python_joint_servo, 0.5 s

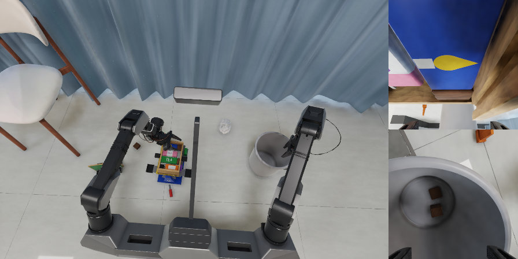R joints -32 126 -95 41 28 83, 336 -491 286, -9 26 -96, -90 39 19, 65. L joints -12 146 -97 -3 -48 -101, 386 90 179, -5 -82 -57, 100 -6 0, 64. Camera -122 -13 1284, 49 1 -87, 6 -100 2
right.servo_j([-0.551, 2.197, -1.653, 0.721, 0.491, 1.449])
right.gripper.move(0.065)
left.servo_j([-0.215, 2.553, -1.693, -0.059, -0.833, -1.754])
left.gripper.move(0.064)

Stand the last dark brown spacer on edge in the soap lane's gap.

left.servo_j([-0.219, 2.489, -1.634, -0.057, -0.830, -1.759])
left.gripper.move(0.065)
